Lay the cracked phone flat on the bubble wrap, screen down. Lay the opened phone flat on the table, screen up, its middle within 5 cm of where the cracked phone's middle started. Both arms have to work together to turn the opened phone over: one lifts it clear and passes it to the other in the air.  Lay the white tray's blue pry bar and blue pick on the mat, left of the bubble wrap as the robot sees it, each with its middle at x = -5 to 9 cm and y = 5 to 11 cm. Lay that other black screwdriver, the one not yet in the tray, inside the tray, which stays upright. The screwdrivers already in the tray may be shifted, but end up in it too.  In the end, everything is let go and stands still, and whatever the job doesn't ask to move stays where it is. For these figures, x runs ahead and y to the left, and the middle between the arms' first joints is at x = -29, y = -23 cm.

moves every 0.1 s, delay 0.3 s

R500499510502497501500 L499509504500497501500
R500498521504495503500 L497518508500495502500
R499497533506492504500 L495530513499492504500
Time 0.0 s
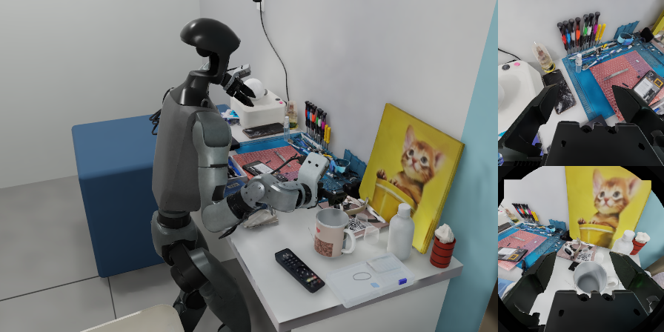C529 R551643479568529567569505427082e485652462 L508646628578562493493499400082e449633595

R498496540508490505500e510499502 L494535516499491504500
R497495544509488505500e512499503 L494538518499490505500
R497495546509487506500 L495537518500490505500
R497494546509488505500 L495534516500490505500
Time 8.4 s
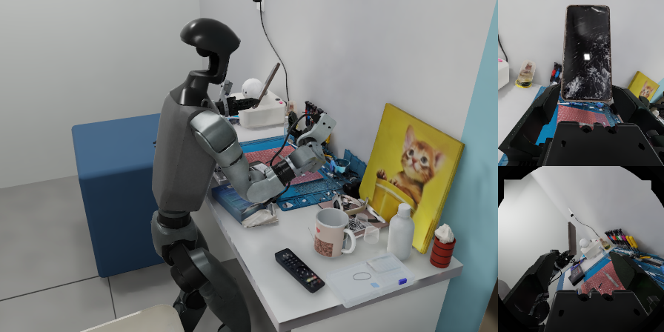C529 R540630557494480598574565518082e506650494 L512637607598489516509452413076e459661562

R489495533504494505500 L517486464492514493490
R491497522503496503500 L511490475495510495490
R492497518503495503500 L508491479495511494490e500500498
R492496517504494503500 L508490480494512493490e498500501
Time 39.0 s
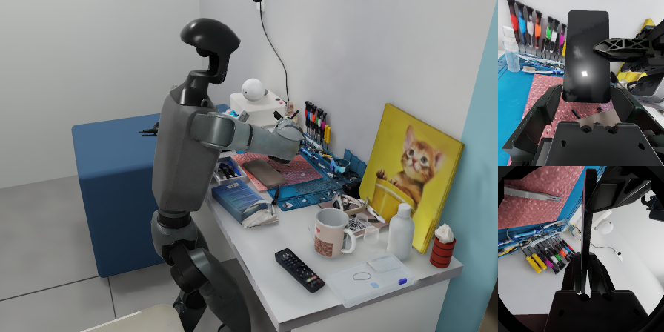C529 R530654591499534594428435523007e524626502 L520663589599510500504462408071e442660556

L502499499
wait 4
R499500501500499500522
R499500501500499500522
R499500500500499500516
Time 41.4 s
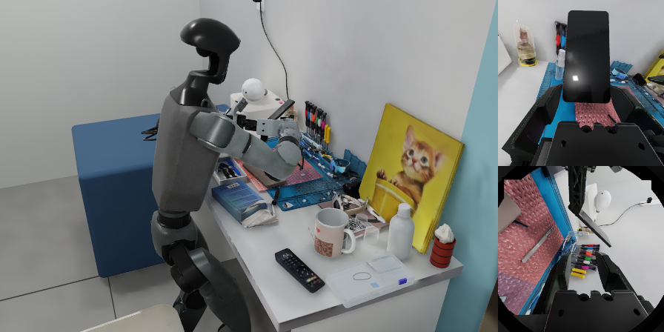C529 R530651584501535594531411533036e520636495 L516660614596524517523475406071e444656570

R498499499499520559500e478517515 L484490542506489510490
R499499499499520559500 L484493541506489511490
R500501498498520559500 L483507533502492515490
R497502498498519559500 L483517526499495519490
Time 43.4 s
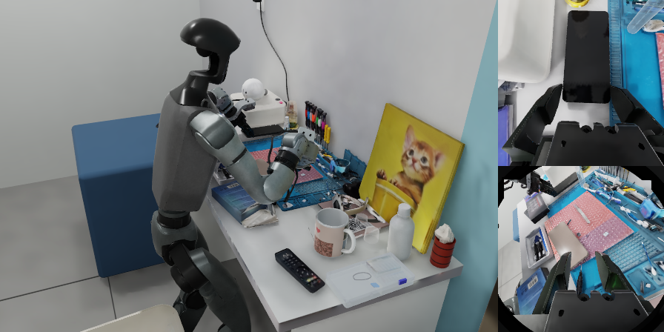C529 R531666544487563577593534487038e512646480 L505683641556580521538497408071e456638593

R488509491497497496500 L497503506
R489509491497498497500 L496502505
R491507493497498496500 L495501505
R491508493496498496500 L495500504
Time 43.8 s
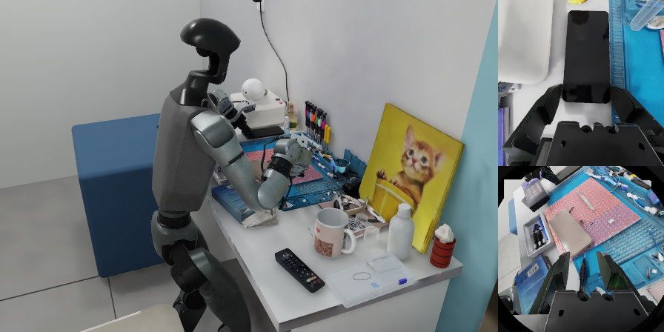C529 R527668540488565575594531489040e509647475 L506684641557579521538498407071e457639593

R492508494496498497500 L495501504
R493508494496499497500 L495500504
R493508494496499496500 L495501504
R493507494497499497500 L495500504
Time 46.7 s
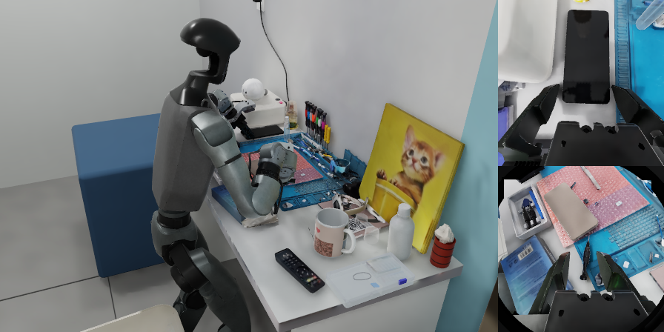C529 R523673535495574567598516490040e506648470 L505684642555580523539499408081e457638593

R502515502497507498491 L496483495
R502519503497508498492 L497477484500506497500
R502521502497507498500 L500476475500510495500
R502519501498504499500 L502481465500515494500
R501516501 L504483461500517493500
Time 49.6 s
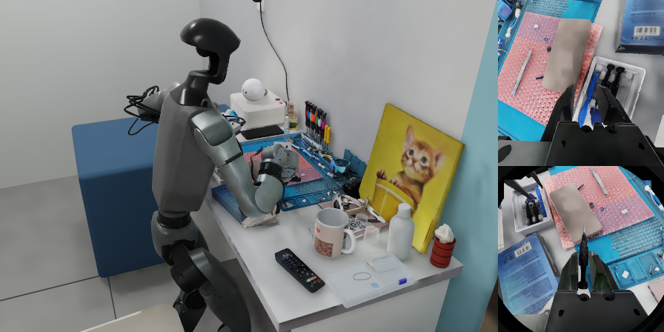C529 R522672538488572568599511505000e508646470 L495675570548579462422518440030e427633583

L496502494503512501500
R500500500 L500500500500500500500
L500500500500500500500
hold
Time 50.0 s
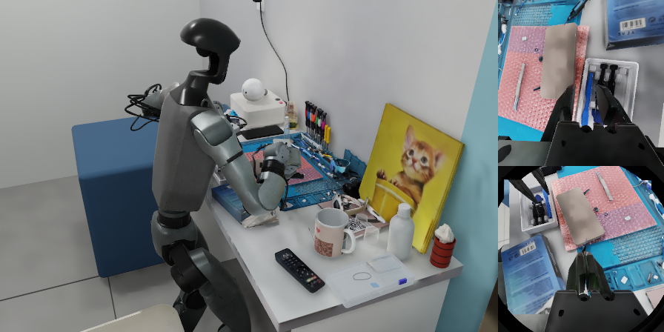C529 R521671538486572568599511508000e509645470 L494675568541581459414520454030e428632585

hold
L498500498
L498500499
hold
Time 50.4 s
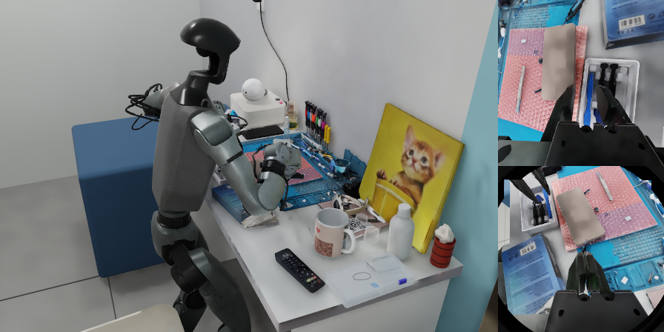C529 R521672538486571569599512508000e509645470 L495675569542581459414521454030e429632586

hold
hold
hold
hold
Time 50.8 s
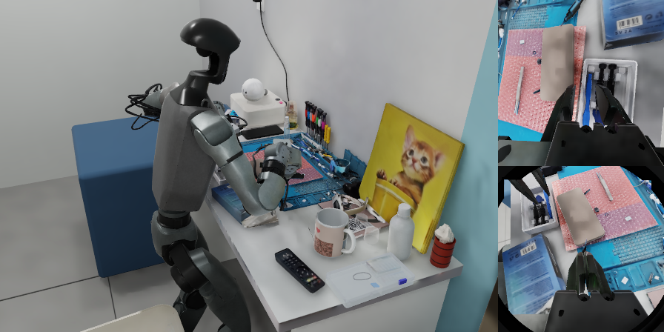C529 R521672538486571569599512508000e509645470 L494675568541581459414520454030e429632586

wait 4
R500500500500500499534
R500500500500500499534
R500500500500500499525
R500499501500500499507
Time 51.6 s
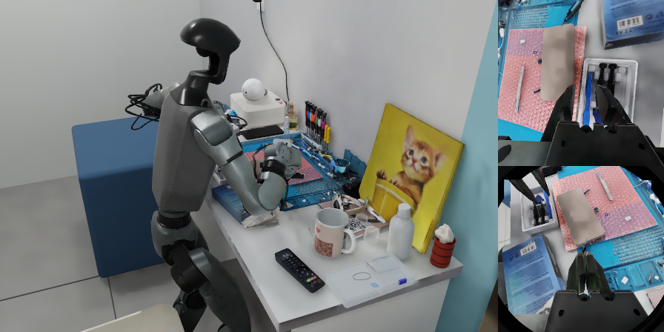C529 R521672538486571569599512508008e509645470 L494675568541581459414521454030e429632586

R500500500
hold
hold
hold
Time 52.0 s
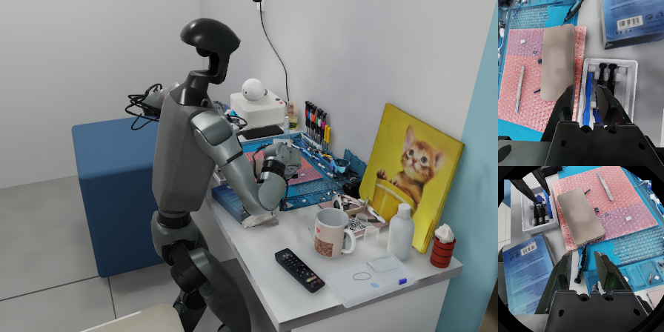C529 R521672538485571569599512508033e509646470 L494675568541581459414521454030e429632586

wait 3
R499505499498504500500
R499511499496509499500
R499517497494513499500
R500519497493514499500
R500518497494510499500
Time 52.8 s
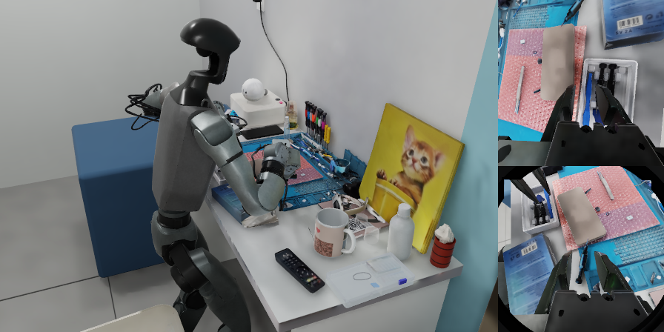C529 R520673538488572568599512505033e508647470 L494675568541581459414521454030e429632586

R501516498496506499500
R501515498498503499500
R501514500
R500512501
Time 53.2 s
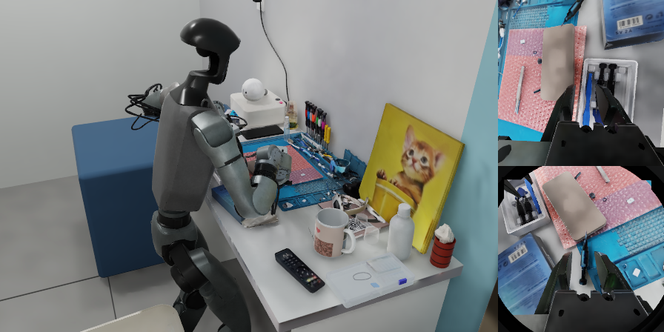C529 R520679537497577564599511492033e504650472 L494675568541581459414521454030e429632586

R500510501
R500507501
R500503501
R499502501500500500466
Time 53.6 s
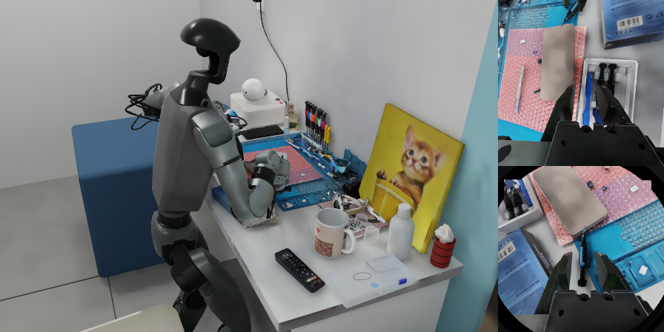C529 R520683537498577564599511490033e503650471 L494675568541581459414521454030e429632586

R499501501500500500466
R499501500500500500479
R499501500500500500486
R499501500500500500486
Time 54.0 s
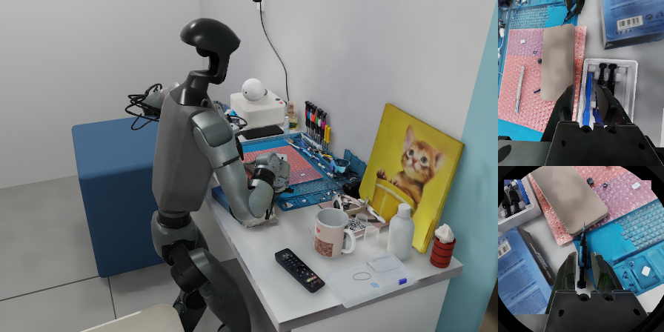C529 R520684537498577564599511490014e502651471 L494675568541581459414521454030e429632586

R499501500499500500486
hold
hold
hold
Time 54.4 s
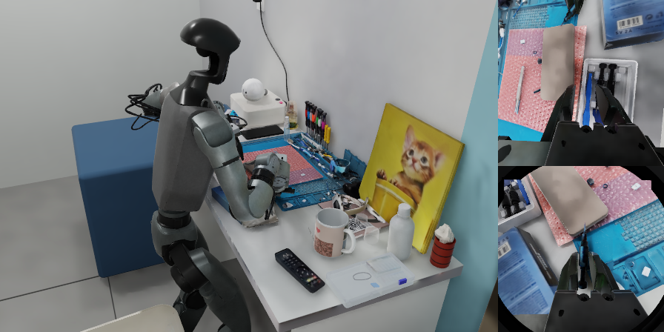C529 R520684537498577564599510490014e502651471 L494675568541581459414521454030e429632586

hold
hold
hold
R500493499502498500490
R500485498504496500490
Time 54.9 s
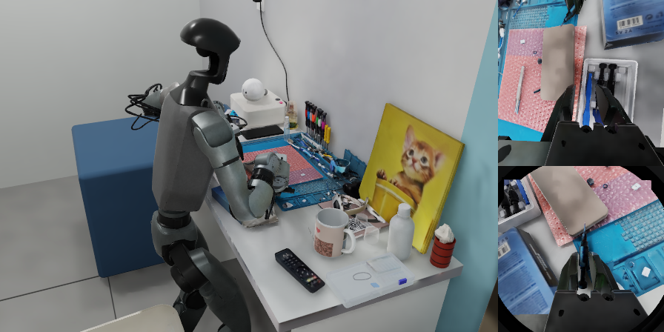C529 R520684537499577564599510490014e502651471 L494675568541581459414521454030e429632586

R500476500505492500490
R500469505507488500490
R500470507506486500490
R499474507505485500490
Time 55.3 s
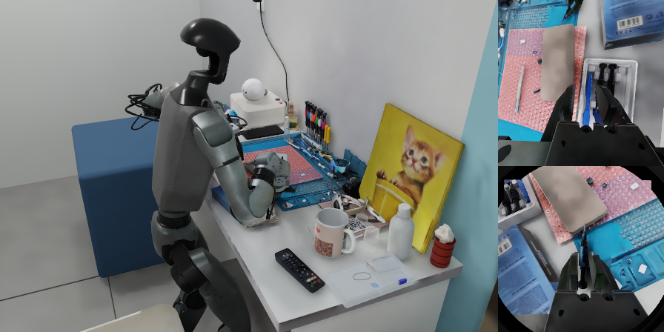C529 R521680536495576565599510495014e505649470 L494675568541581459414521454030e429632586

R499483506504490500490
R500491503502496501490
R500496502
R501496502
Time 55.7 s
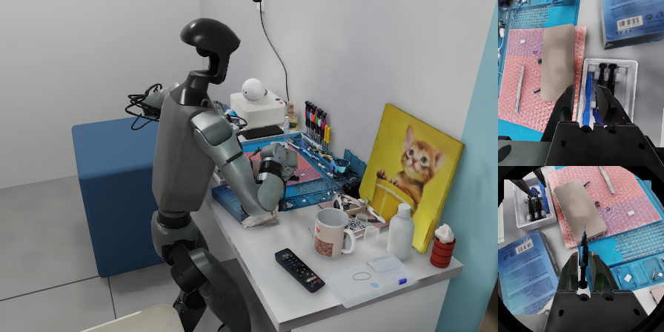C529 R521673538487574566599509509014e509646470 L494675568541581459414521454030e429632586

R502496502
R502496502
R502496502
R501497501
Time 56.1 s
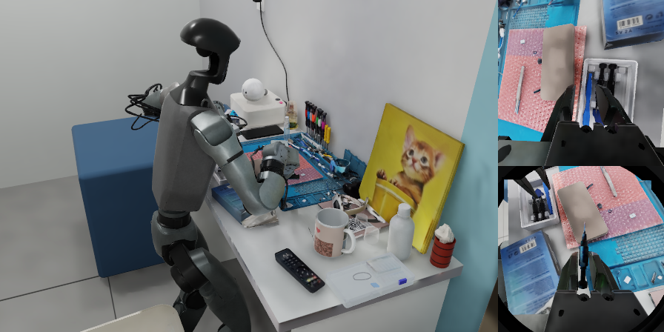C529 R520673538486574566599511510014e510645470 L494675568541581459414521454030e429632586

hold
hold
hold
L501504494500502500490
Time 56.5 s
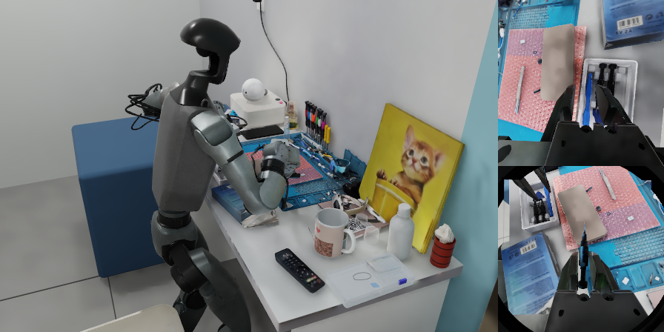C529 R520672538486573567599511510014e510645470 L494675568541581459414521454030e429632586

L501508489501505501490
L501511484501507501484
L500512485502507502489
L499510489502505502494
L499509495501503501500
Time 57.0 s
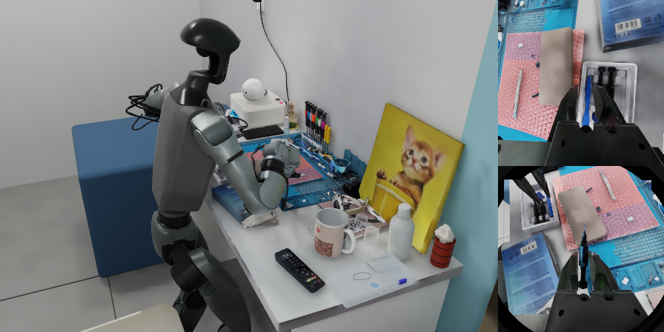C529 R520672538486573567599510510014e510645470 L495677565540581457412521457017e430633586

L499509498
L501509501
L502509502
L503508502
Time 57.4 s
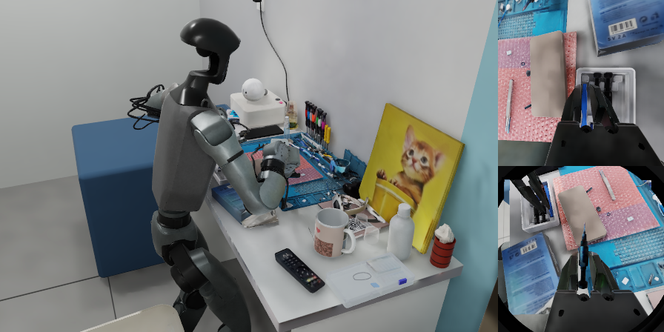C529 R520672538486573567599510510014e510645470 L495679562537582456410520461012e432634587

L503507502
L502506502
L502506502
L501505501
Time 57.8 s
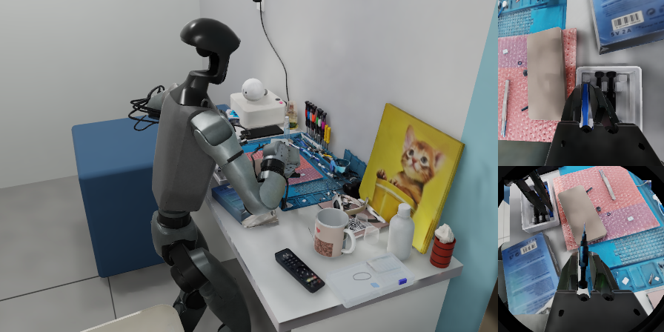C529 R520672538486573567599510510014e510645470 L496681563537582456410520462012e433635587

L501505501
L500503501
L500502501
L500502501501500500489
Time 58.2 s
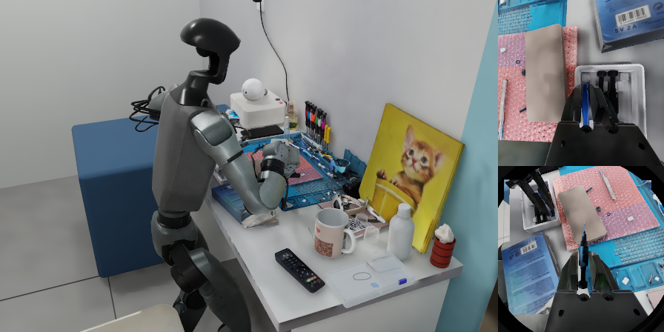C529 R520672538486573567599510510014e510645470 L496683563537582456410520462012e433636587

L500502501501500500489
L500502501501500501495
hold
hold
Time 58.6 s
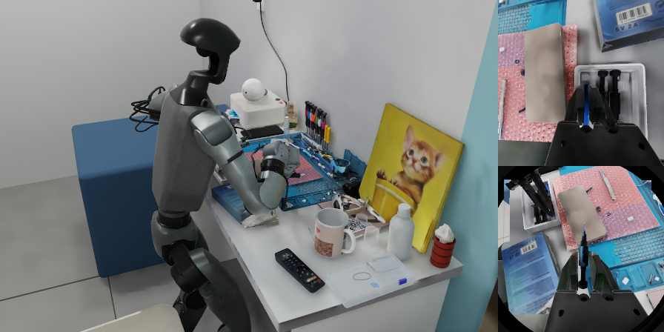C529 R520672538486573567599510510014e510645470 L496683563537582456410520462006e434636587

hold
hold
hold
hold
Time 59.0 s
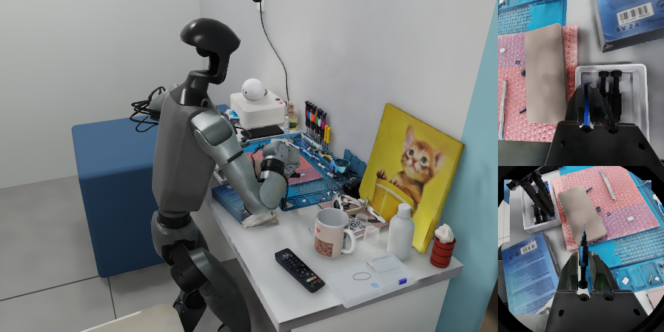C529 R520672538486573567599510510014e510645470 L496683563537582456410520462006e433635587

L499492501
L498484501
L499475507498496501496
L502468510495493499496
L503469521492488501496
L503470529490485502496
L503472535488482503496
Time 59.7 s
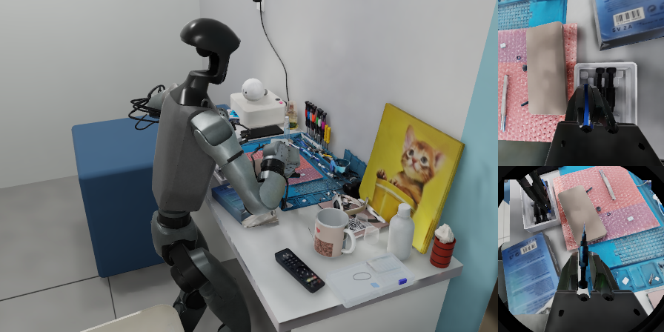C529 R520672538486573567599510510014e510645470 L495678566536583457411516457006e432633588

L502474538488480503496
L502475537489480503496
L503476537489480503496
L508482535493479502496
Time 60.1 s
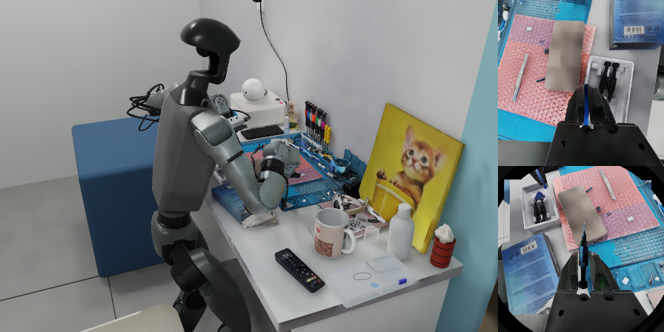C529 R520672538486573567599510510014e510645470 L495670577540580455421505439006e432631588

L512489533496478501496
L516498529501477501496
L520504528505477500496
L521508525506477501496
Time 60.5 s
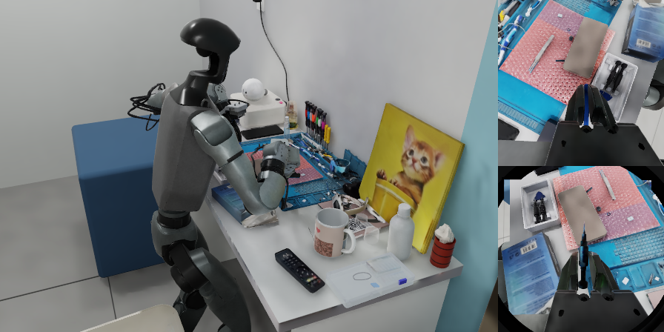C529 R520672538486573567599510510014e510645470 L497665589546578458438494422006e433631589

L520510525506477501496
L519511524505477502496
L519512524505476502496
L519512524505476502496
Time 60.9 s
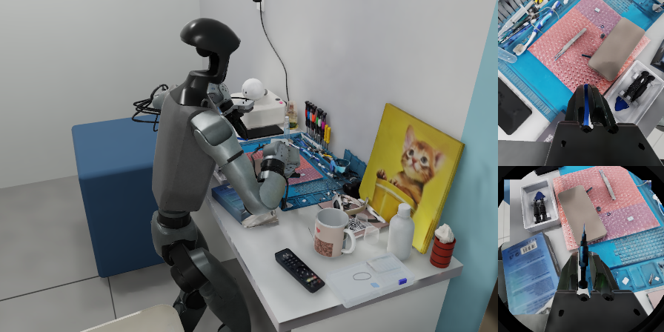C529 R520672538486573567599510510014e510645470 L504668598554581478462500407006e438632591

L518513525506476502496
L517513525506477502496
L516512525507477503496
L513509524507477503496
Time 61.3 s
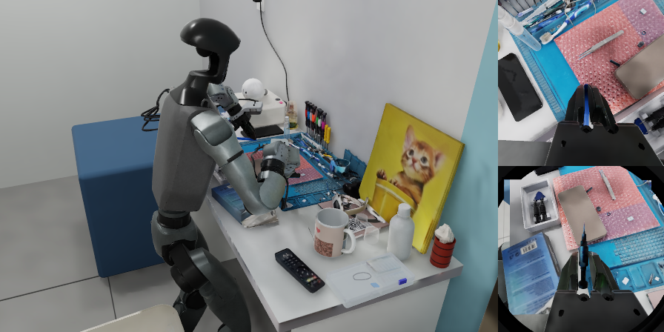C529 R520672538486573567599510510014e510645470 L512673607555583501493506400006e448638592

L511507521507476503496
L508506517507477502496
L507504515508478502496
L504503513507484501496
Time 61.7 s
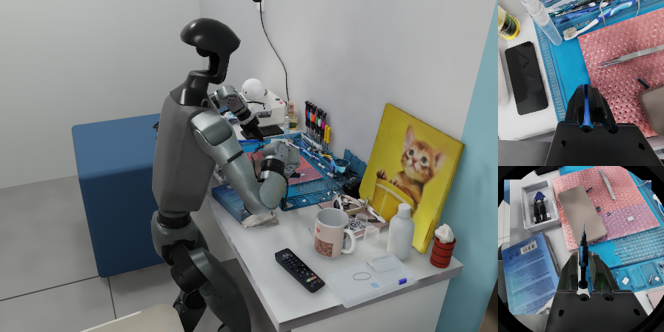C529 R520672538486573567599510510014e510645470 L517676613550585519516512402006e457643589

L504501512505489500496e510503496
L503501510504495499496e502499500
L508501504501499497496
L509501503501500496496
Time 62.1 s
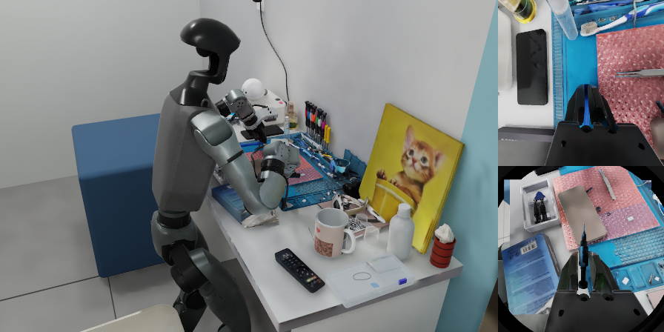C529 R520672538486573567599510510014e510645470 L517680618540585535536521409006e464647586

L507503502501501497496
L507502502501501497496
L507501502501501497496
L507499501
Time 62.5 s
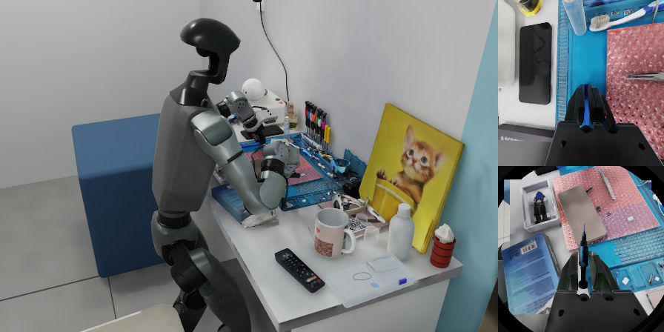C529 R520672538486573567599510510014e510645470 L518683619540585536537520410006e464648586

L505499500
L504499499
L504499498
L504499498
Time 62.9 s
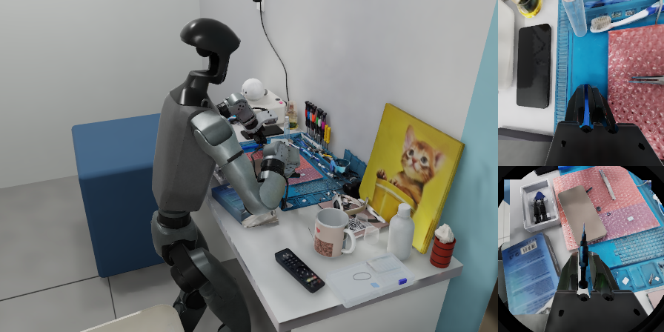C529 R520672538486573567599510510014e510645470 L519683619541583536537521410006e463648585

L504499498
L503499498
L503499499
L502499499
L502499499
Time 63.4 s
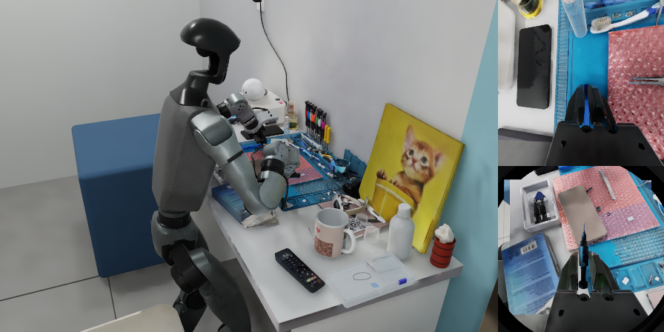C529 R520672538486573567599510510014e510645470 L519683619541583537538521410006e463648585

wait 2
L501499500500500499514
L501499500500500499512
L500499500500500500509
L500497502
L500498503
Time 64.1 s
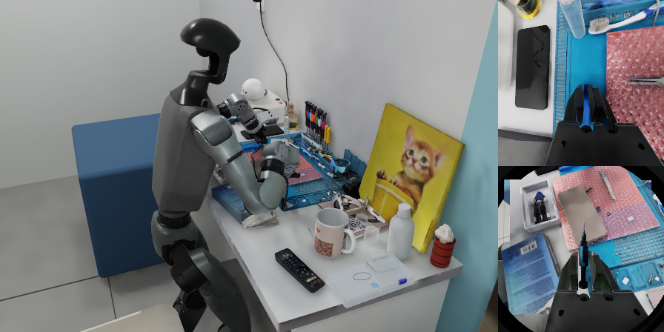C529 R520672538486573567599510510014e510645470 L519683618542584535537519409016e464648585

L500497503
L498490500501501499508
L497483496500503499508
L490481487497509498505
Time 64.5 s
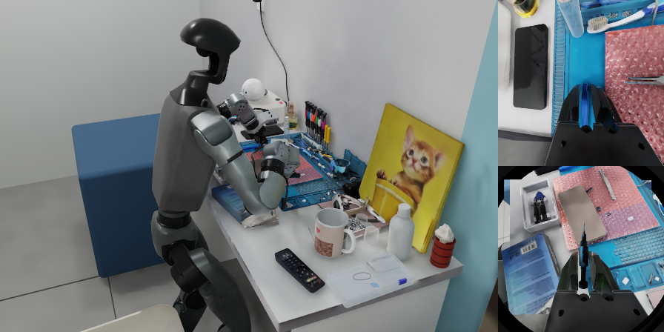C529 R520672538486573567599510510014e510645470 L519683619542584535537520409016e463648585

L483484479494514498500
L478487471492519497500
L478486466491522495500
L479486465491523494500
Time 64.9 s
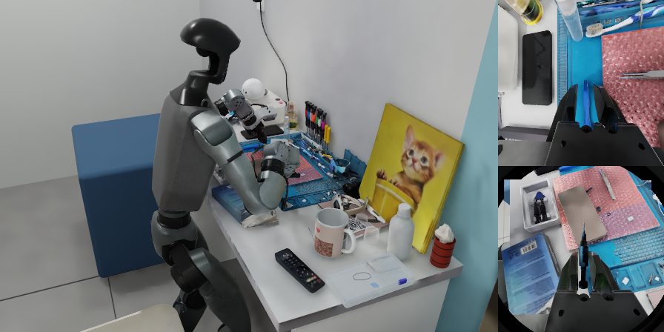C529 R520672538486573567599510510014e510645470 L515678616545584530530518406023e458646587

L480485465491523493500
L481485467492523493500
L480485468493522493500e460476494
L478488471495523494516e463476491
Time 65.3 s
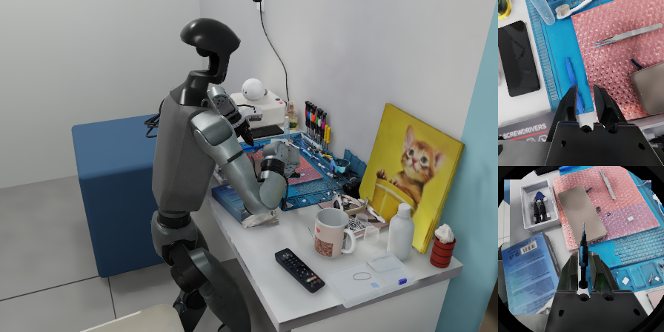C529 R520672538486573567599510510014e510645470 L505676604552585508505506400023e443641588

L476491473497523495516
L477495479501523496524
L478498486504522497516
L486499492504515498509
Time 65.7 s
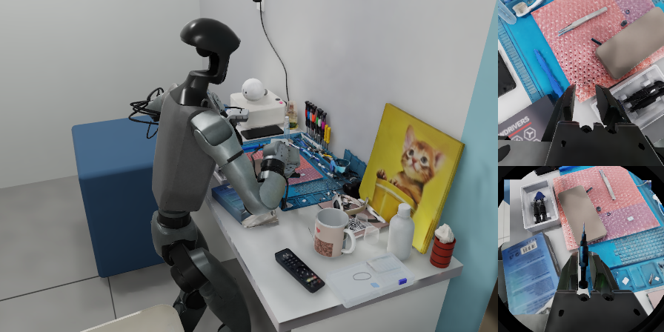C529 R520672538486573567599510510014e510645470 L495674593554583485478497402038e430634585

L488500495504516499500
L487502496503517501500
L488503498503513502500
L489504498503514502500
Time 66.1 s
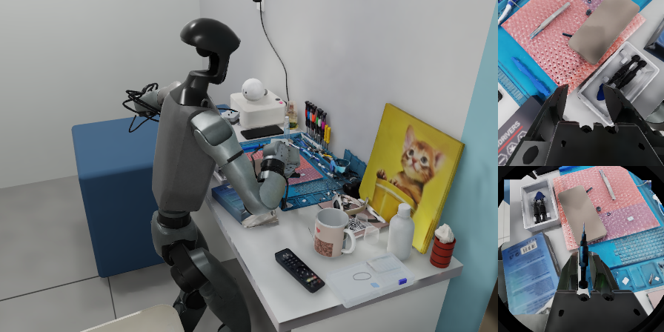C529 R520672538486573567599510510014e510645470 L490673587552582476457501410053e423629582

L488504496502517502500
L489504498502513502500
L489504499502514502500
L489504498503517503500
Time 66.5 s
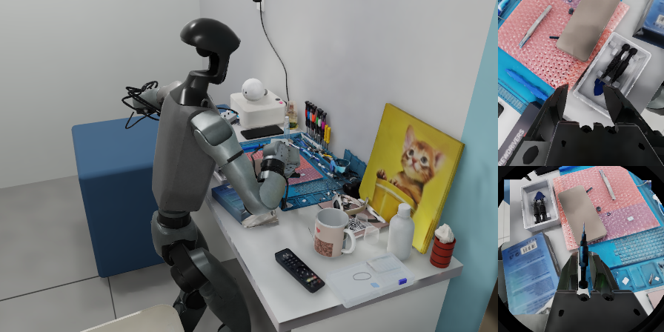C529 R520672538486573567599510510014e510645470 L487674586546583469440504420053e423627583

L487504498503521503500
L487504497503522503500
L488504498503519503500
L489504498503517503500
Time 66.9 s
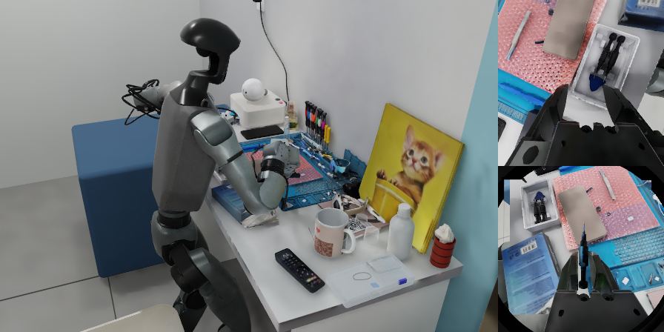C529 R520672538486573567599510510014e510645470 L484674584537585462422506437053e424625584

L492503499501510502500
L494503501500504502500
L496502502
L496502502
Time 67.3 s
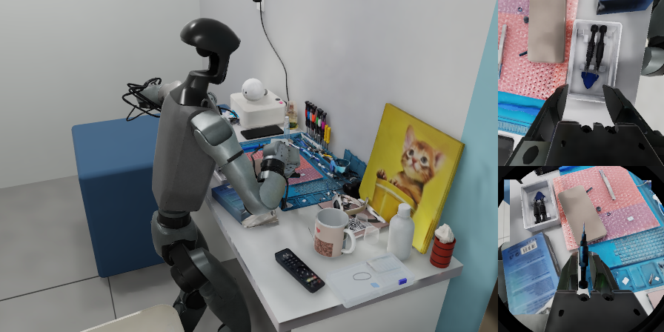C529 R520672538486573567599510510014e510645470 L481675583529586458412506453053e425625586

L496502502
L496502502
L497501502
L498501501
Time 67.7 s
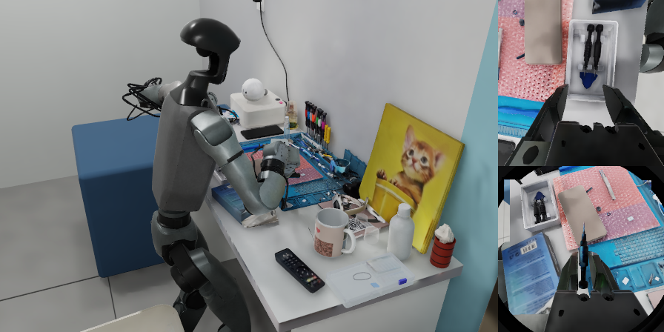C529 R520672538486573567599510510014e510645470 L481675583528586458412506454053e426624586

hold
hold
hold
L501502497500494500494
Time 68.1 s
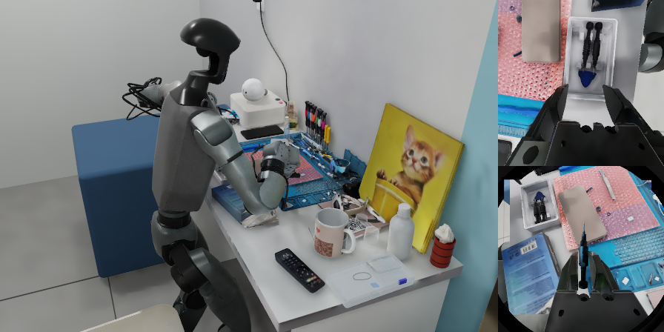C529 R520672538486573567599510510014e510645470 L480676583527586458412504453053e425624586

L501504495499489501494
L503505491499483502500
L504505491499481502500
L503505490498480502500
L503506490497480502500
L501507491497486502500
